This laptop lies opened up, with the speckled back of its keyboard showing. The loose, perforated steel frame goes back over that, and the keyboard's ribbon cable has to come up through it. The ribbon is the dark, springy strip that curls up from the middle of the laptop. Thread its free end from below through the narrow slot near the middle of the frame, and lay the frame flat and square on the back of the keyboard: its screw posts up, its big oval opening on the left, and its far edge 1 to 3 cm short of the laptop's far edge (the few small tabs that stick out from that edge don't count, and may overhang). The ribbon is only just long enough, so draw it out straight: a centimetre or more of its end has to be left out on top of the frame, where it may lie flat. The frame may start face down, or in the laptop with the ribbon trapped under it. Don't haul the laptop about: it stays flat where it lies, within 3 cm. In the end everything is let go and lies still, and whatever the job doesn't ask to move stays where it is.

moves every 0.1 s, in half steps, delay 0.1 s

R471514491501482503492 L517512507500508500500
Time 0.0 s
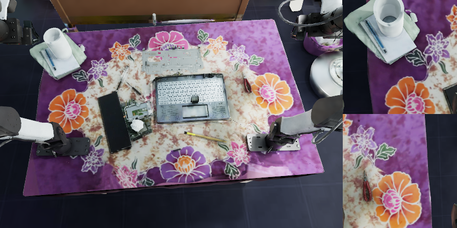C567 R605642379499589545600500504098 L377640371499588547600500502098

R442528481504462505492 L534522512499518502500
R416530474510446508489 L563542522499532502500
R404522471513440510492 L584550526499542502500
R400522470514436512488 L596558526498550503500
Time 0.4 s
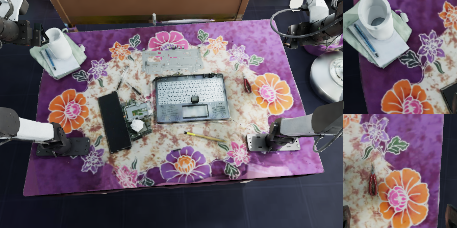C567 R598648376490590543598501520086 L384645374504589546600500491098

R399526471512436511492 L598556525500554504500
R399528471511434513489 L599560528498556503500
R400526470511434513492 L601564529496558503500
R401526468511434513488 L603568530494558503495
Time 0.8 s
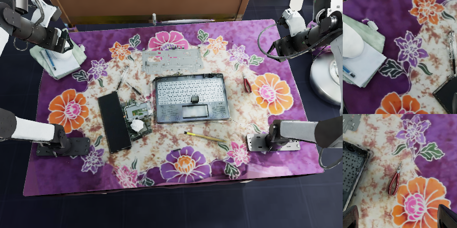C567 R583655371472587540587505550071 L400655380515589544594502465098

R399524467513436514491 L603568528496558503495
R400524465513436514488 L603566528496558503500
R401524463511436513492 L602568527496560503500
R404524463510436515489 L602568527496560503500
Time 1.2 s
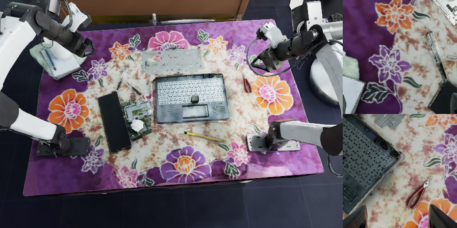C567 R568662367457585531566506575055 L417666386524590536580502440094

R404526463510436515492 L604568526497562501500
R404528463508436514488 L604564526497562501500
R404532463507436513491 L606556532500562500500
R407534462506438515488 L609546538504562497495
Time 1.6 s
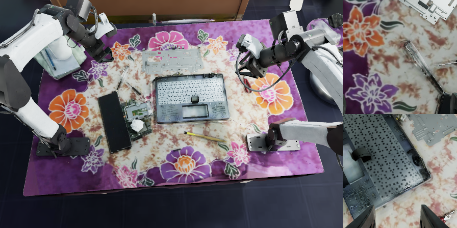C567 R553667362444581519537504593040 L433681390531593522559500420094

R408534460506438515492 L612542542505562496495
R408532460504436514489 L613544540505564496500
R408532460504436514492 L611546539503564495500
R437518469503454511500 L597540531503558495500
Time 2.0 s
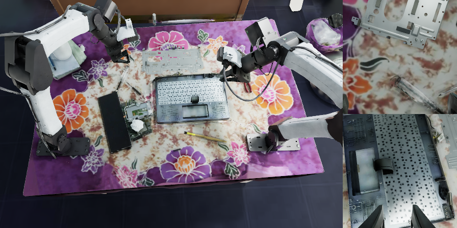C567 R539675357438578501506503600025 L449691397534593511534498406090

R466502479503474511500 L587534525503552495500
R484490489503486511500 L567520519504542493500
R489490491502492508500 L556512515504534493500
R490490490501492507500 L536502509504524493500
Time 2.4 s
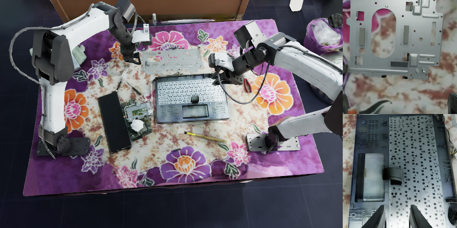C567 R534677355437577494493502600023 L461699401536593502512498401090

R490490492499494506500 L525496505504516493500
R492492493499494506500 L518492501501510494500
R493494496 L518492501501508494500
R497496498 L518492501501508494500
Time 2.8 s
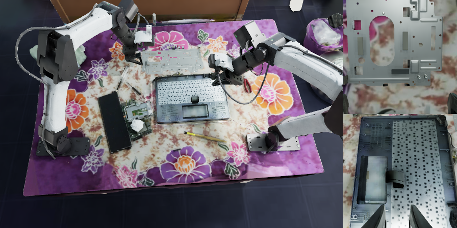C567 R533677354435576492491502600023 L462700401536593501507498400090

L516494500501508494500
L514496499500506496500
L510498499
L504500500
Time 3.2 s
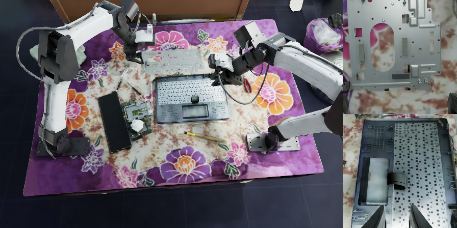C567 R533676354435575492490502599023 L464699402538593500504499400090

hold
hold
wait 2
R502512488500502500500 L520514488500498500493
R504526472 L541530475500498500493
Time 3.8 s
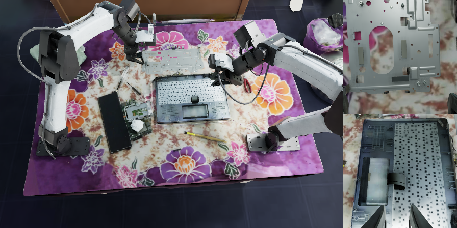C567 R533676354434575492490502599023 L465699402539592500503499400088

R506526469 L535532474
R510526466499506497500 L529542464493494505494
R509524471499508497500 L522542473495490504494
R513528468497510496500 L518546476494490506500
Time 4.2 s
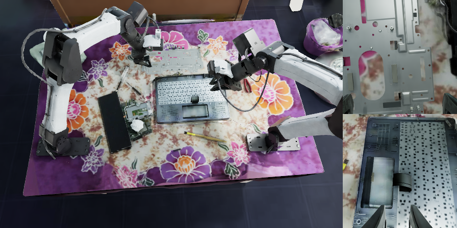C567 R532680349434574492488500599023 L473701398541591501500501400079

R511520481497510496500 L507540479493490508500
R510512490497508496500 L498540487496492507500
R508506498497506496500 L490544494498490508500
R508506498499506497500 L485546494496492507500
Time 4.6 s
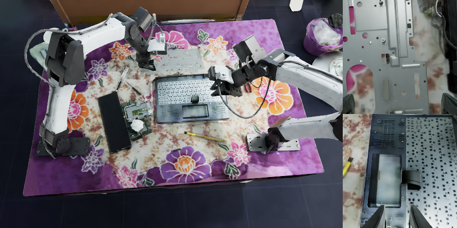C567 R533682346434574492489501599023 L477705396542591501501500400078

R506506497499506497500 L486544492495492509500
R508506498499506497500 L486540492496492507500
R504504500 L487538495498494508500
L486538492498494508500
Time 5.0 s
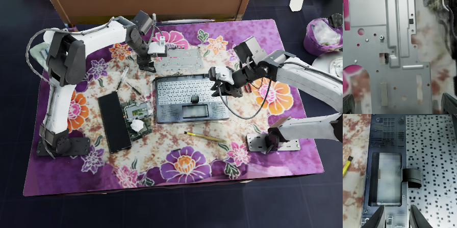C567 R534683346434575493491501600023 L477709396541591501502500400078

L487538495498494508500
L486532492498494508500
L486528492498494508500
L486522492498494508500
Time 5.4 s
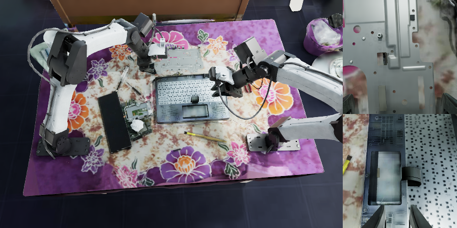C567 R534683346434575494492501600023 L477711396541591501502500400078

L487520495498494508500
L487518495499494506500
L487518495499494506500
L489514496497494505500
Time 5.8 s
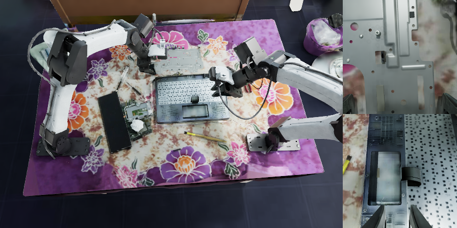C567 R534683346434575494492501600023 L476713395540592501503499400078

L494506499
L496502500
L496504500
L496502500
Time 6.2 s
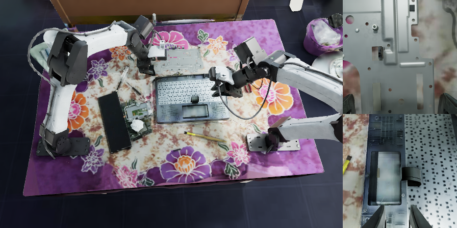C567 R534683346434575494492501600023 L476713395539592501505499400078

L496502500
L497502498
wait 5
L497506501499500502490
L497508501499500502490
L497508501499500502460
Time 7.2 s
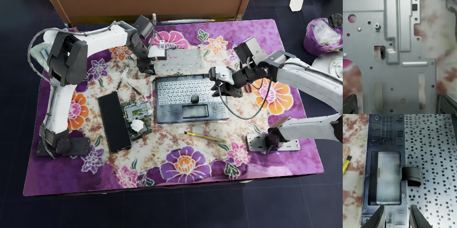C567 R534683346434575494492501600023 L475714396539592502505500400071

L500506500498502499460
L499506497498502499460
L499506497498502499460
L499508497497502501460
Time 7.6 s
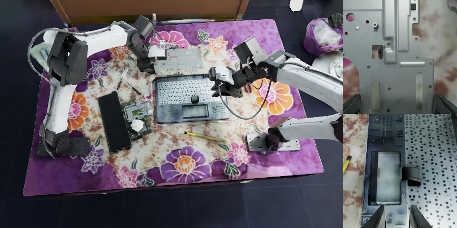C567 R534683346434575494492501600023 L475714396539592502506500400065

L499474497
L499442497
L503410504
L510384515506500494490
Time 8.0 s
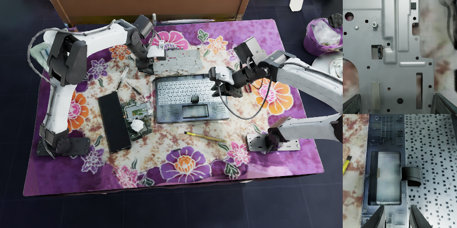C567 R534683346434575494492501600023 L474712393535594497506495400065

L523374517513502489490
L534368517518502485490
L548378492519500483490
L561384468518500480490
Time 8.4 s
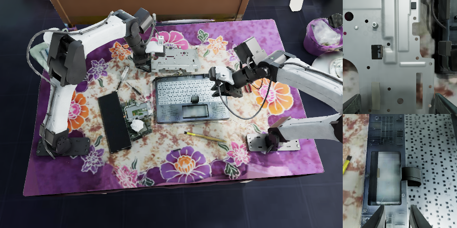C567 R534683346434575494492501600023 L472704391530595494506491401065

L559394464518500480490
L556410453515500481490
L552428449511496484490
L552436440511496485490
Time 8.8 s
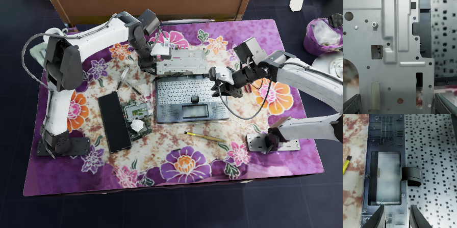C567 R534683346434575494492501600023 L479698383532595496505494400065

L557436435509496484490
L559430435510496483490
L557430438510494483490
L555432442510494483490
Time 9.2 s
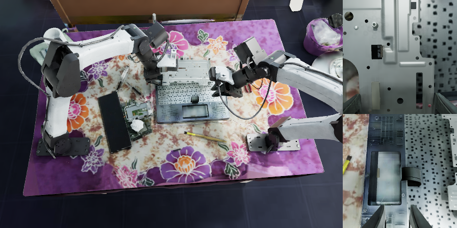C567 R534683346434575494492501600023 L485699370531595496506494400065

L553434447510494483490
L548436456510494483490
L541436468510496483490
L535438478510496483490
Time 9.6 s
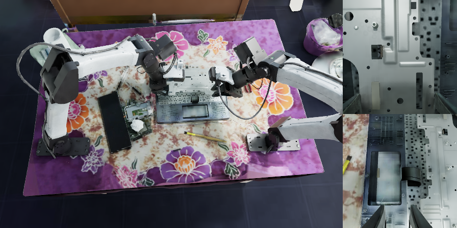C567 R534683346434575494492501600023 L491699360530595497507495400065

L534440485510496483490
L532440488508498482490
L531440490509500480490
L532440492509500480490
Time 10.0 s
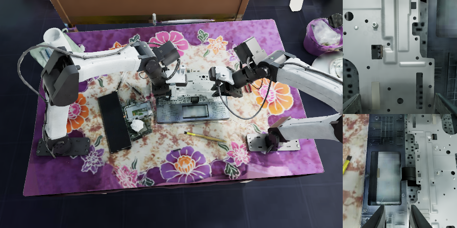C567 R534683346434575494492501600023 L492701356529596497508495400065

L531438490509500480490
L533438491509500480490
L531438490509500480490
L530436496508502482490
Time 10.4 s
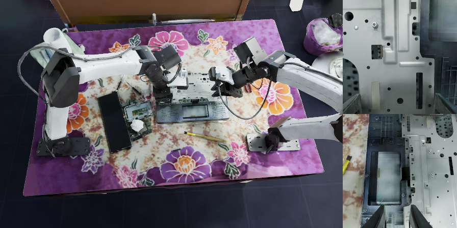C567 R534683346434575494492501600023 L494702354530595498509495401065

L527432501508502482490
L527430506509502480490
L526432507509502480490
L524432506509502480490
L524430506509502480490
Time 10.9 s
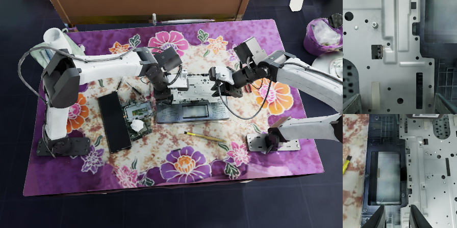C567 R534683346434575494492501600023 L494702353530595498509495401065

L524438506508502482490
L520456504505500487490
L517478503502500492490
L512490500
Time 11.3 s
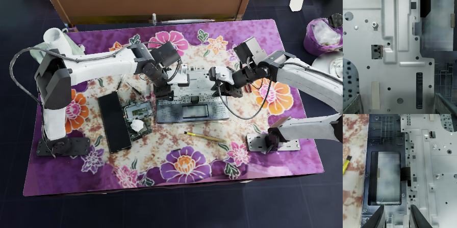C567 R534683346434575494492501600023 L496695354536593501509498400065

L507494499
L504496500
hold
hold
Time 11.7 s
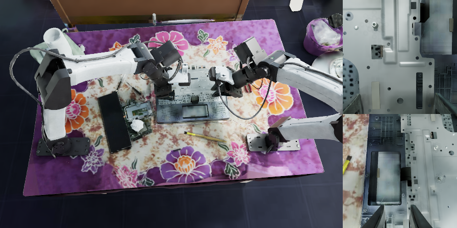C567 R534683346434575494492501600023 L497694354537593502509499400065

hold
L505498471
L506496439501500503490
L502498444
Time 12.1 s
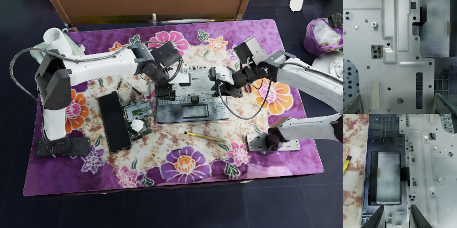C567 R534683346434575494492501600023 L498693352539592501508498400065

L493506439501498507490
L485518446501494510490
L479522456502492513490
L482524458503492511490
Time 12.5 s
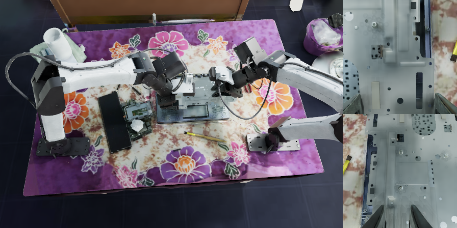C567 R534683346434575494492501600023 L501690340540592500506498400065

L482524467504492509490
L480526475504492509490
L478528481503494511490
L477530487503494511490
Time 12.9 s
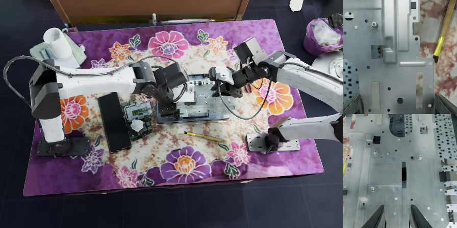C567 R534683346434575494492501600023 L502691333540592500506497400065

L478530490504494509490
L479528493504496509490
L479530497504496509490
L478534502504496509490
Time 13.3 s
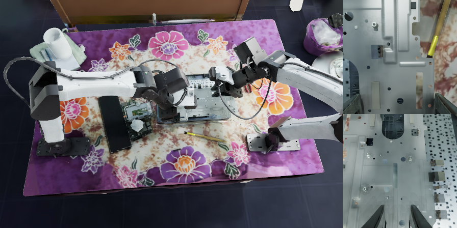C567 R534683346434575494492501600023 L502692330539592500507497400065

L476538502504496509490
L476534502506498510490
L476528502506498510490
L479522504504498509490
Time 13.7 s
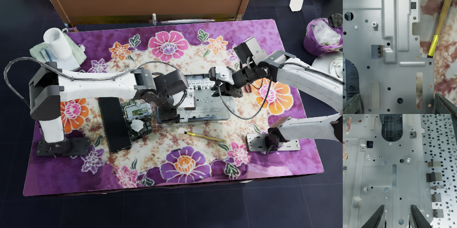C567 R534683346434575494492501600023 L502694330539592500508497400065

L478522506504498509490
L478522506504498509490
L478522506504498509490
L481518505505498507490
L488512505504498505490
